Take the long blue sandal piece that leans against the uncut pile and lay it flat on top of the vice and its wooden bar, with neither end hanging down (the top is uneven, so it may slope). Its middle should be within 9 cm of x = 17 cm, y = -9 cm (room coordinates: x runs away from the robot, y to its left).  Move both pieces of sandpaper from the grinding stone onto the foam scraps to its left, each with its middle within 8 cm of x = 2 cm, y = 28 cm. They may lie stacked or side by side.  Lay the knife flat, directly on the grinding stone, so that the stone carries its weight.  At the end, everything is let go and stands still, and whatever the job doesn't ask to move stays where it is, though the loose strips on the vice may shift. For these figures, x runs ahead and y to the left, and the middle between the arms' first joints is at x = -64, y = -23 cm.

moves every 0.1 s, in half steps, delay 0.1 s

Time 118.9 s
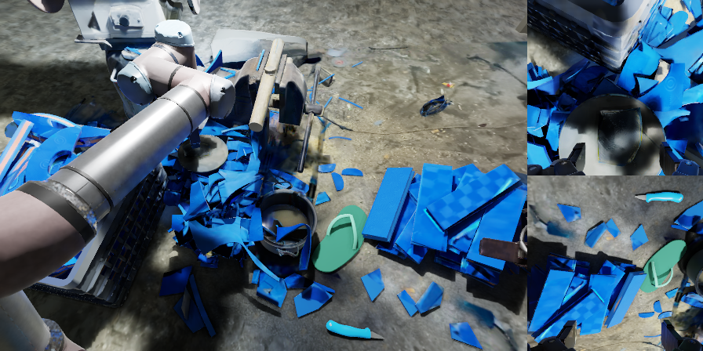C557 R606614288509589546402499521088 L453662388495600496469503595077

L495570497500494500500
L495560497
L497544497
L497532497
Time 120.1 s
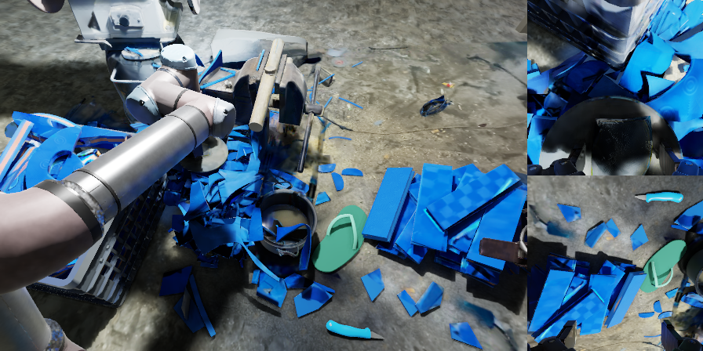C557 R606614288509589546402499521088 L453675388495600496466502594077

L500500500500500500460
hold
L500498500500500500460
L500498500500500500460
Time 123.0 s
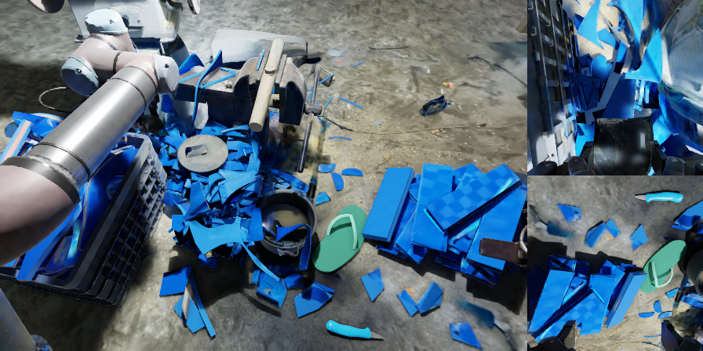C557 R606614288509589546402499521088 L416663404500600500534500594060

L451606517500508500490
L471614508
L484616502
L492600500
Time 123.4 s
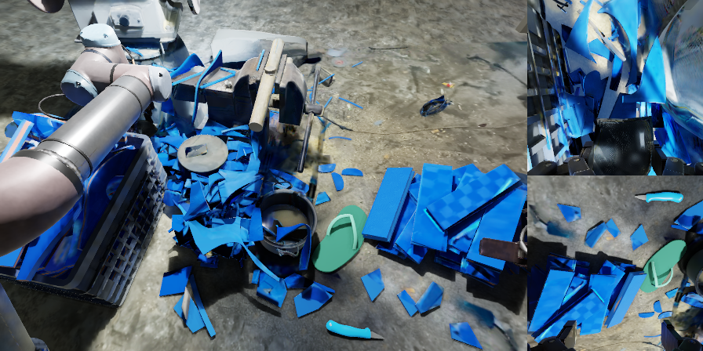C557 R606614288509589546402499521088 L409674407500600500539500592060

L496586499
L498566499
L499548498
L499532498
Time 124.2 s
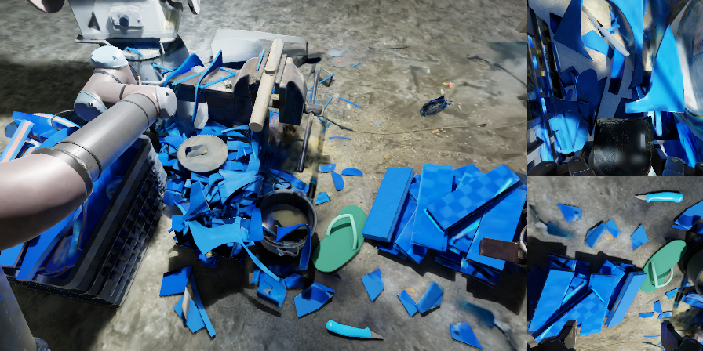C557 R606614288509589546402499521088 L408686407500600500539500592060

L499508498
L499506498
L499504498
hold
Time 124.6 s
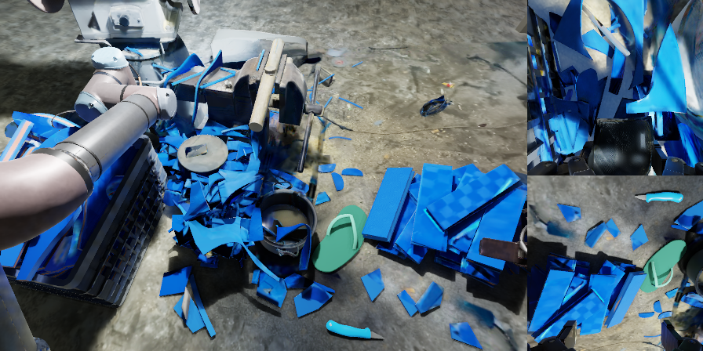C557 R606614288509589546402499521088 L408687407500600500539500592060

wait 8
L500498500
L500496500
L500496500
L500496500
L501484502500500500514
L501470502500500500511
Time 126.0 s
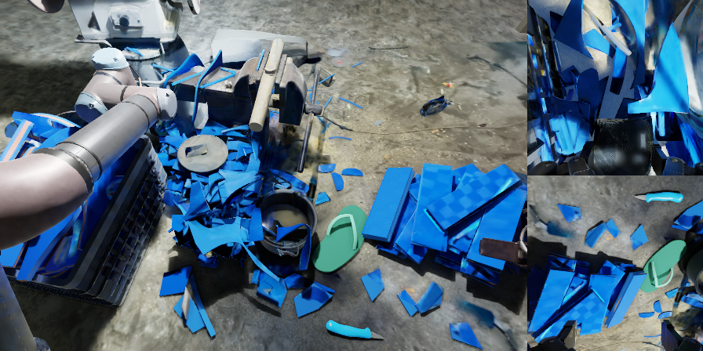C557 R606614288509589546402499521088 L408687406500600500539500592060

L501430502500498500511
L502392499500498500511
L517372493500488500506
L534364487501480502500
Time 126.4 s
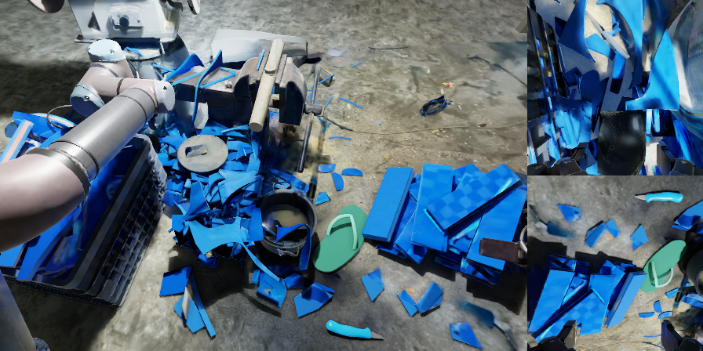C557 R606614288509589546402499521088 L408680406500600500539500592071

L568386474499460504492
L597408462500442506492
L625430450498426507487
L644448441498414509487
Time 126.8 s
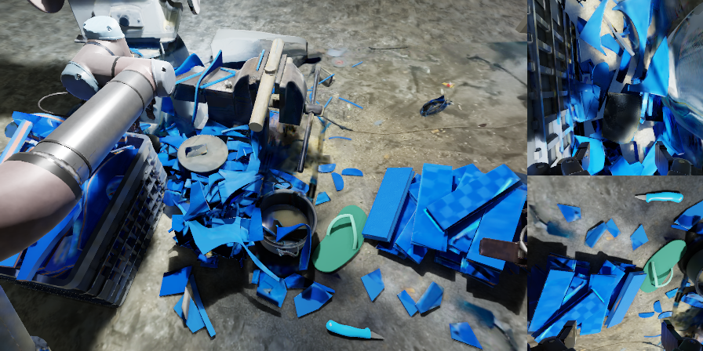C557 R606614288509589546402499521088 L415666404499600499525501597066

L655462436498410509486
L658470433498408509487
L656486434498426507491
L652502435497442505492
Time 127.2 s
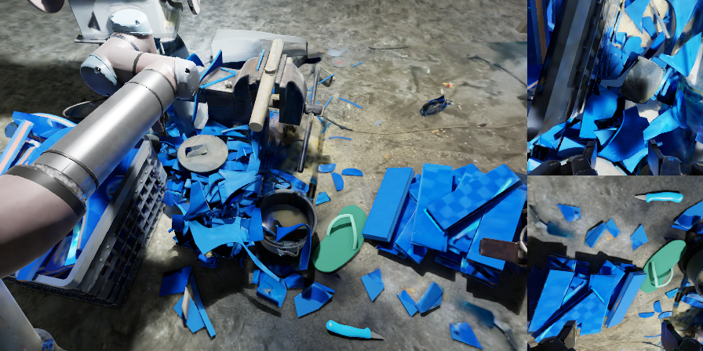C557 R606614288509589546402499521088 L433660397496600498488502599053

L628512445499464502500
L604518454499478502500
L570516469498488501500
L544512480
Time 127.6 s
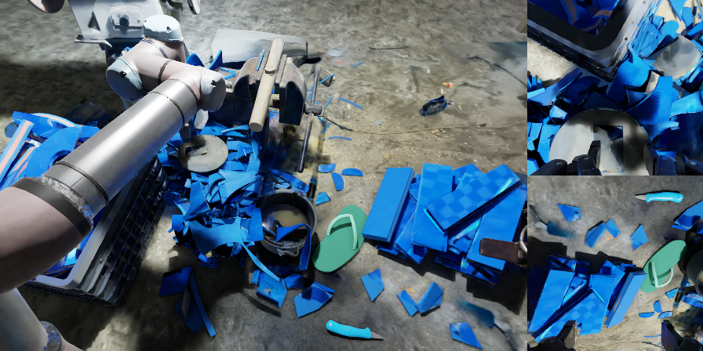C557 R606614288509589546402499521088 L448660390495600496470502595048

L524508489
L513504494
L507502496
L503502497
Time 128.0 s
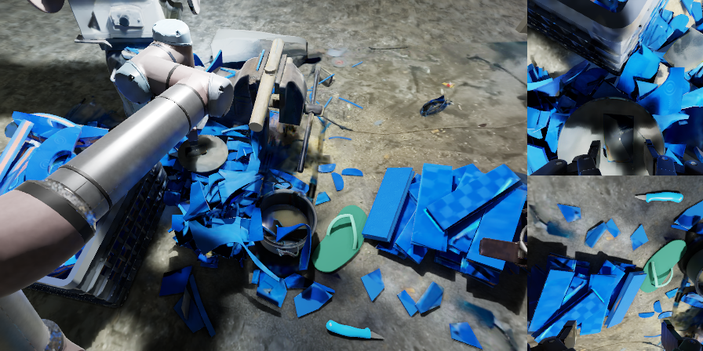C557 R606614288509589546402499521088 L452661388495600495468503595048

L503502497
hold
hold
hold
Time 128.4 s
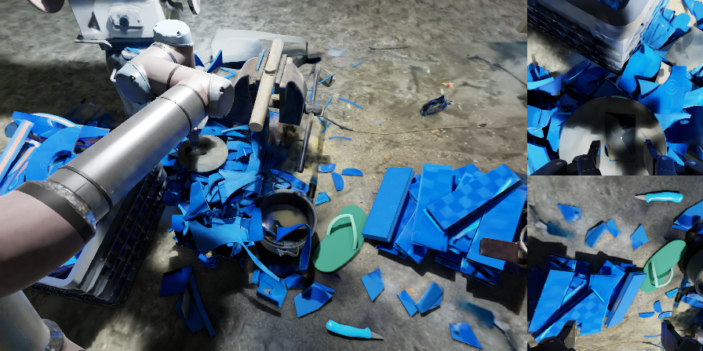C557 R606614288509589546402499521088 L453662388495600495468503595048

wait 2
L498518501
L498538501502498501500
L498558499502496501500
L497572497
L497570497
L497564497
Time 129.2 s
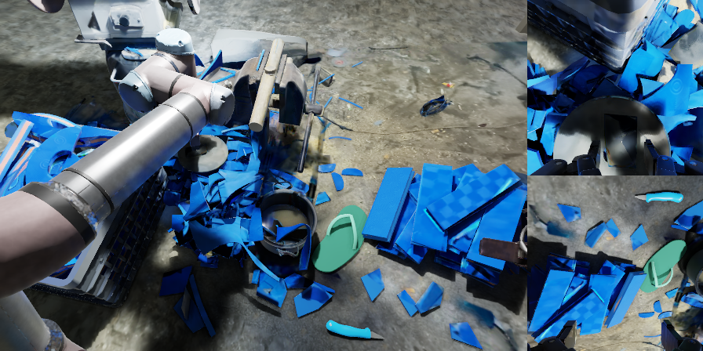C557 R606614288509589546402499521088 L453667388495600496467502594048

L498550499
L498538499
L498526501
L498516501
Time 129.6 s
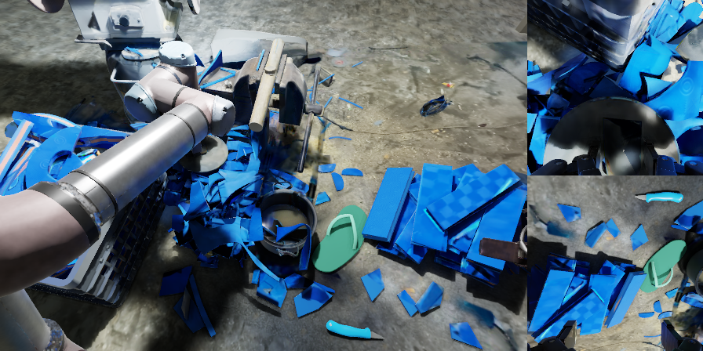C557 R606614288509589546402499521088 L452673388495600496466502594048

L498510501
L498506501
L498506501
L500504500
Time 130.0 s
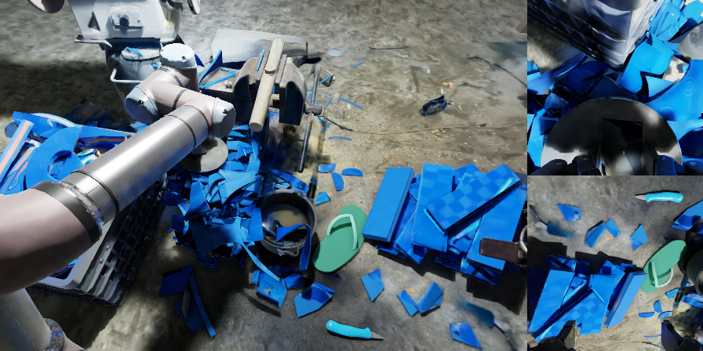C557 R606614288509589546402499521088 L452674388495600496466502594048

hold
hold
hold
hold
L500500500
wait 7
L500502500
L500504500
hold
hold
hold
hold
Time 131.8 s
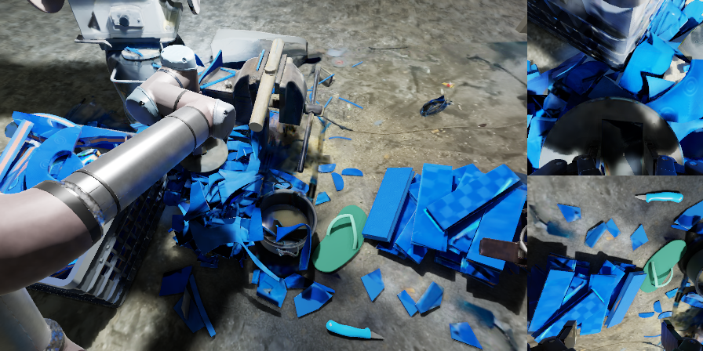C557 R606614288509589546402499521088 L452675388494600496466502594048

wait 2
L499500498498498499483
L499500498498498499483
L499500498498498499483
hold
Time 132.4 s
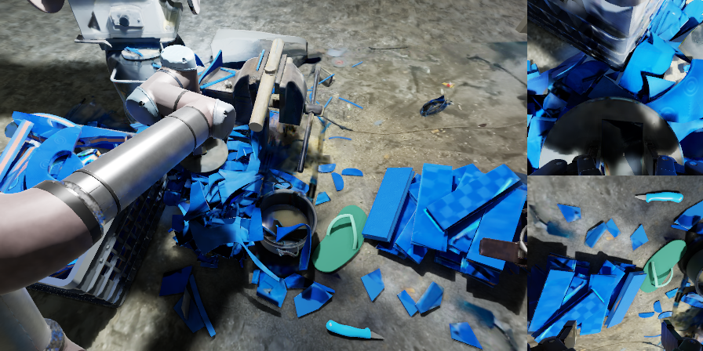C557 R606614288509589546402499521088 L452675388495600496466502594044

L499498498498500501490
L499498498498500501490
L499498498498500501490
L500480500
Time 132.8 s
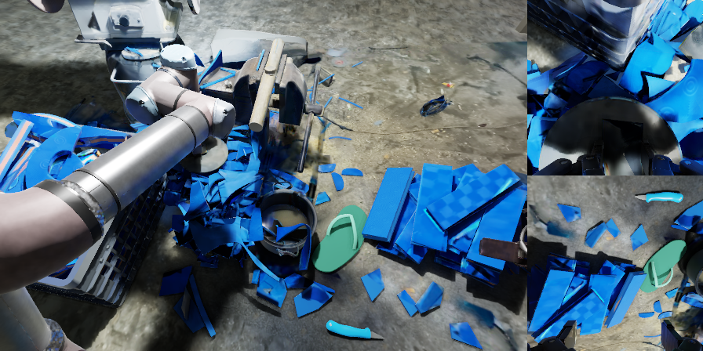C557 R606614288509589546402499521088 L452675388495600496466502594041

L502462501
L488436509499508498490
L474414517501518498490
L431420535503542495490
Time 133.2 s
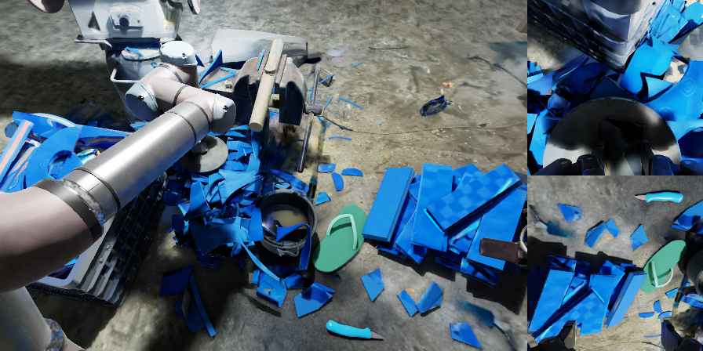C557 R606614288509589546402499521088 L452672388495600495467503594041

L391432550504564493490
L359450562504582493490
L339464570504594491490
L331478572504596491490
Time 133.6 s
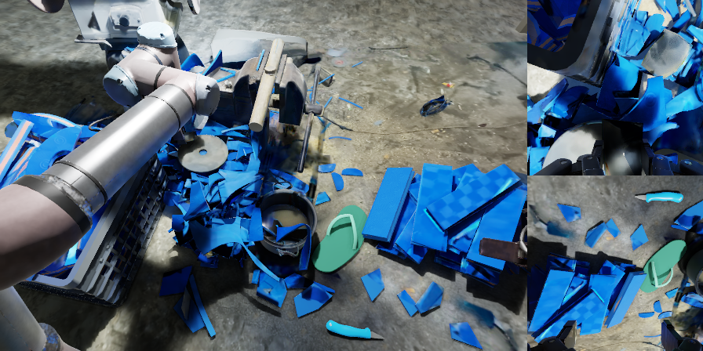C557 R606614288509589546402499521088 L443664392496600497485503599041

L329486572504596491490
L341504565502576493490
L356522559503558495490
L386554545503536497490
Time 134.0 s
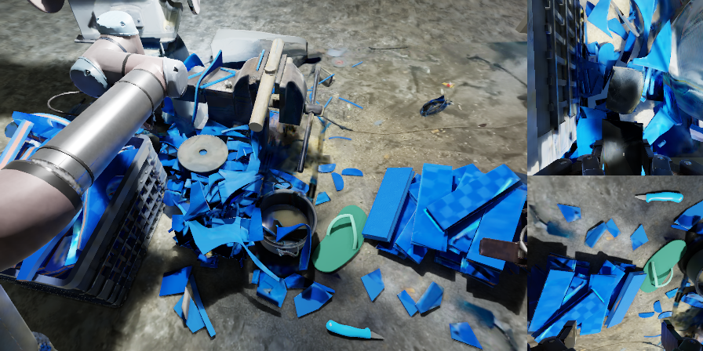C557 R606614288509589546402499521088 L421663401499600499528501596041

L414578533502520499490
L444596521502510499490
L466608511
L483600505
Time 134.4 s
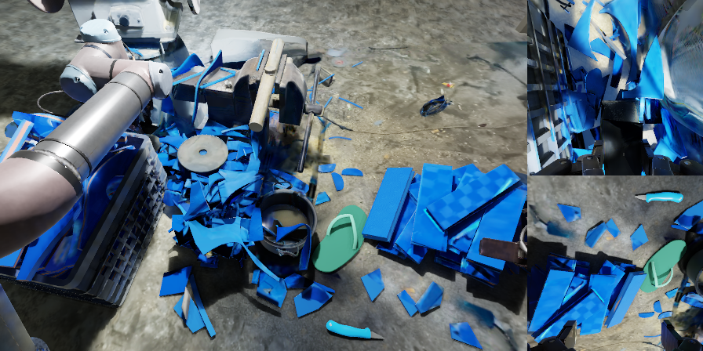C557 R606614288509589546402499521088 L410671406500600500539500592041

L490588503
L496566499
L498546499
L498528499
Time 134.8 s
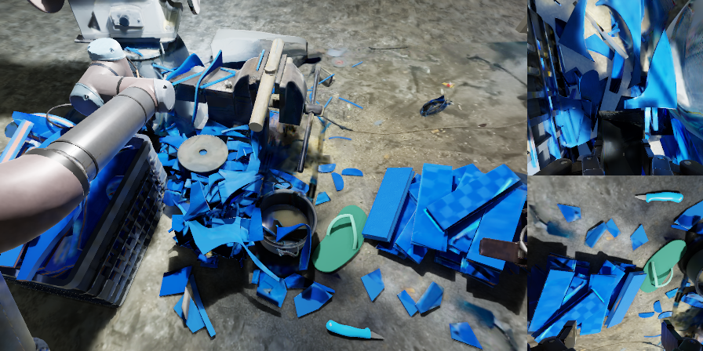C557 R606614288509589546402499521088 L408682407500600500539500592041

L498516501
L498508501
hold
hold
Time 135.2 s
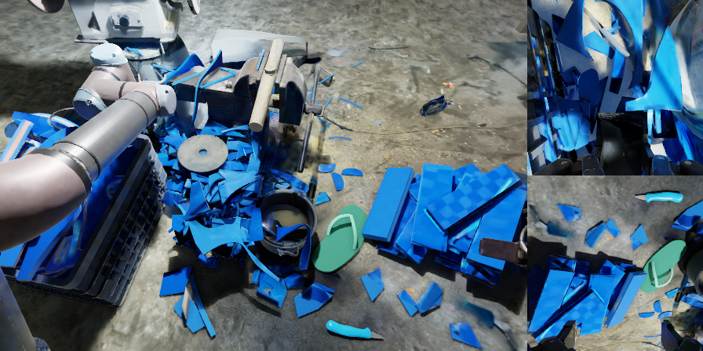C557 R606614288509589546402499521088 L408684406500600500539500592041

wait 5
L500498500
R493508498500506500500 L500496500500500500514
R486516495500512500500 L500496500
R466540490500528500495 L500478500500500500512
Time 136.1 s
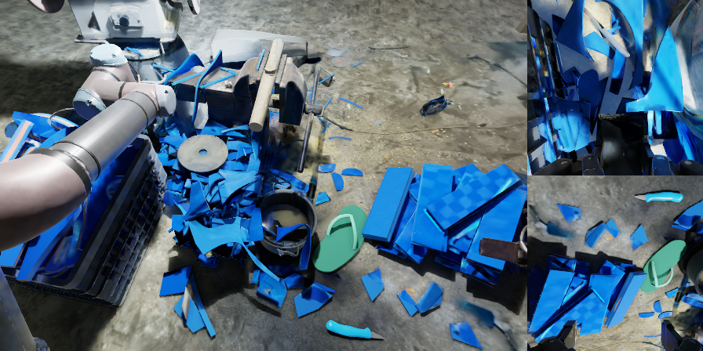C557 R605614288509589546402499521088 L408685406500600500539500592041

R448560485500542500495 L500460500500500500512
R423586477500562500491 L500412500500498500505
R405606471500576500491 L502368499
R394620468499588498489 L504330491499488498505
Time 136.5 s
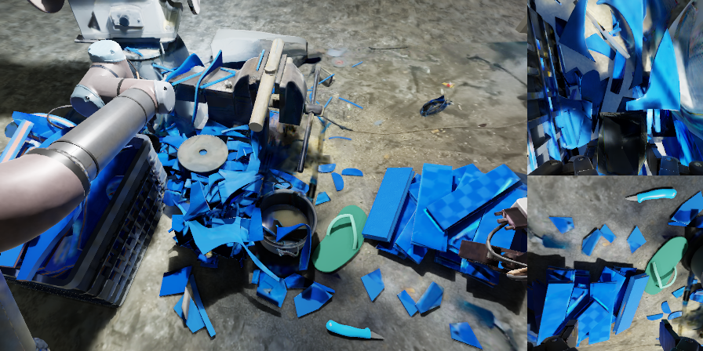C557 R601619286514589544406499533085 L408682406500600499539501592053

R387628464501594498491 L506304484501480496505
R383632463501598498488 L509288471500466492510
R378634462503600497490 L511278462499454490509
R376640461503602495488 L514286444499444488511
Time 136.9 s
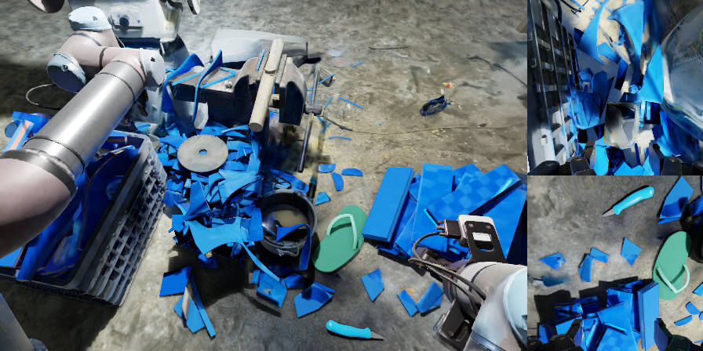C557 R587635282530589533426500567075 L409659405501600499532500595058

R371644460503604495490 L519294431501436487511
R367648459501608496489 L523318409502428485511
R362652456500610494491 L529338391504420482510
R363656453500610494489 L535366368506412482510
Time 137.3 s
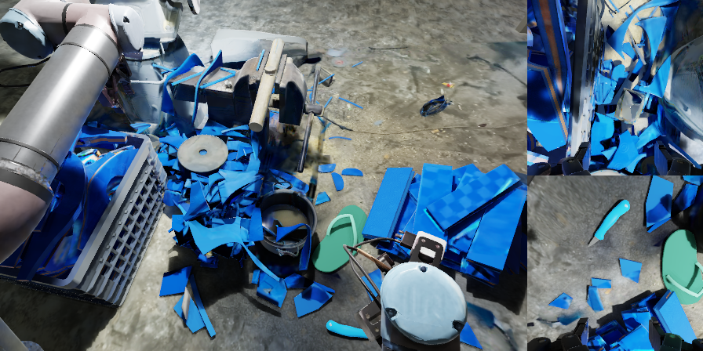C557 R574650278540590520455500590065 L411635397507600500507499600068

R363660453500610494491 L541390350505406480509
R380664453500600494491 L548408338507402480509
R399666454500588494493 L550418331509400479509
R431666458500566494500 L548428336509406479508
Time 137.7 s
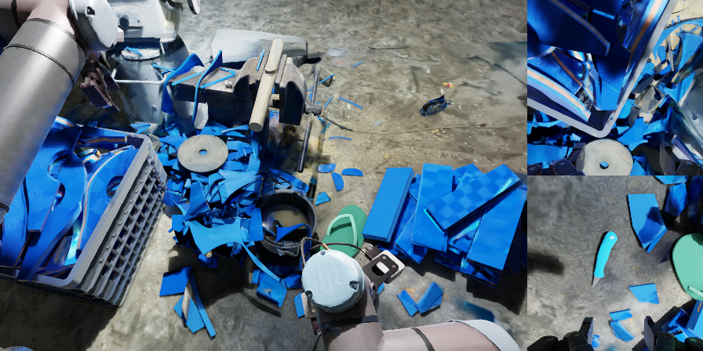C557 R560667274545589502494501600056 L415620380513599507468498595078

R463662462501546496500 L544436346507410480508
R488646470499526498500 L535450375506428484505
R504634474499514498500 L528462404505444486500
R509606481500506500500 L518476437504464491500
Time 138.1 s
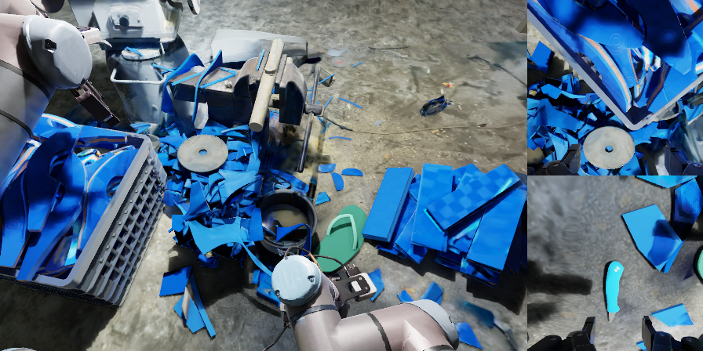C557 R554684270546588493515500599052 L420613364517598515438499579085

R510582485 L511486462503478495500
R510552489 L507492480501488498500
R507530494 L504496491
R503516497 L503496495
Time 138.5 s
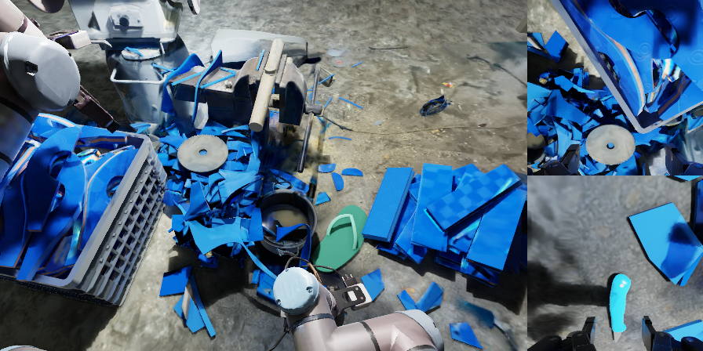C557 R555697268546588491518500598052 L422610356518597518427500569087

R501508498 L501498498
R501504498
hold
hold
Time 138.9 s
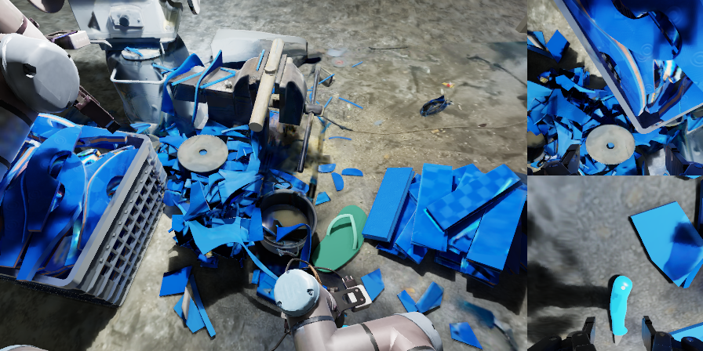C557 R555698268546588491518500598052 L422610356518597519426500568087

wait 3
R501504502
R502510501
R507524502500502500491
R511536501500502500491
R515546502500502500487
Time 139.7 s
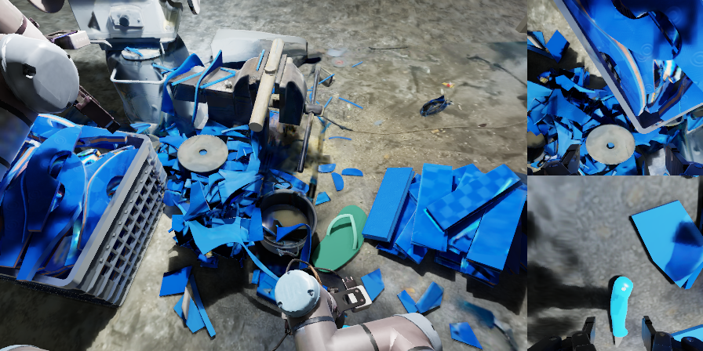C557 R556700268546588491518500598052 L422610356518597519427500568087

R518550499500500500487
R520550499500500500492
R522548496500500500495
R520544497
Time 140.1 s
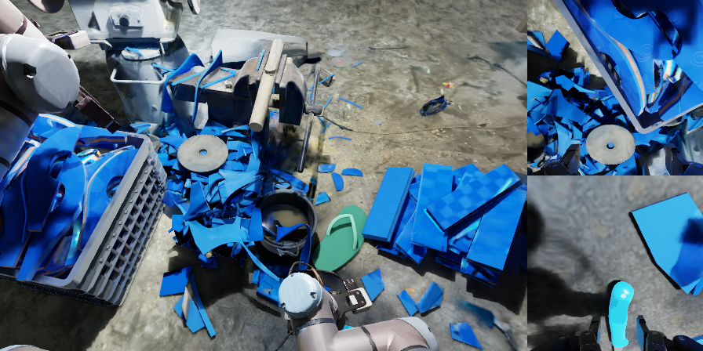C557 R558705268546588491519500598040 L422610356518597519427500568087

R520538497
R516530498
R512522499
R508514498
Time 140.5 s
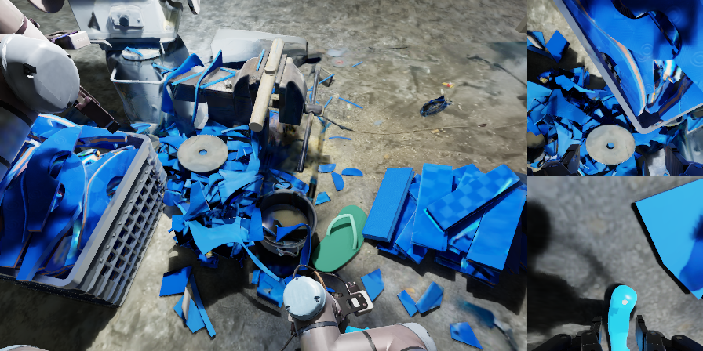C557 R560710267546588491519500598039 L422610356518597519427500568087

R504508499
R502504499
hold
hold
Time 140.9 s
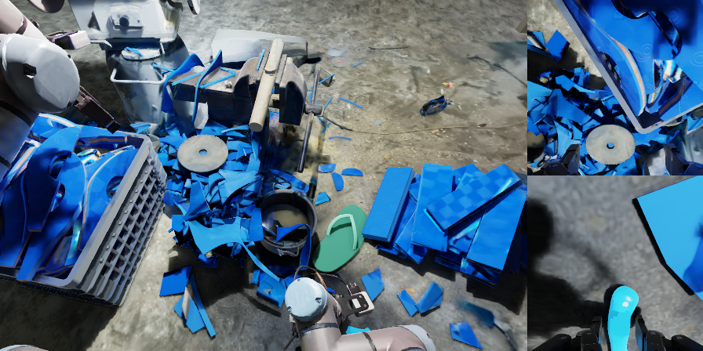C557 R560711267546588491519500598039 L422610356518597519427500568087

hold
R500500500499500498462
R500500500500500500462
R500500500500500500462
